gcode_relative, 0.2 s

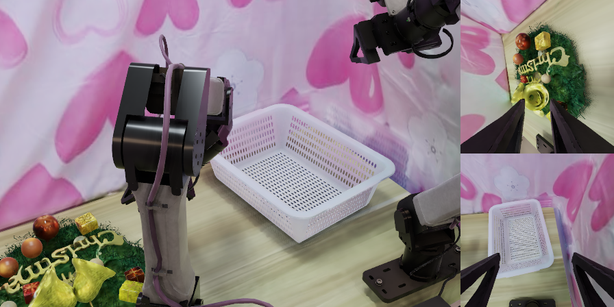R 206 -246 355, 70 -2 -71, -1 -100 2, 90. L 252 192 146, 28 66 -70, -5 -72 -69, 30. Camera -502 380 752, 75 -36 -56, -44 -90 0

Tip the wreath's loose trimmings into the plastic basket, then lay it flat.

T1 G91 G1 X-15.1 Y7.6 Z9.1 A0.0 B-3.6 C-0.1 S89.6
T2 G91 G1 X-1.9 Y-1.5 Z-39.4 A7.7 B4.0 C2.1 S26.3
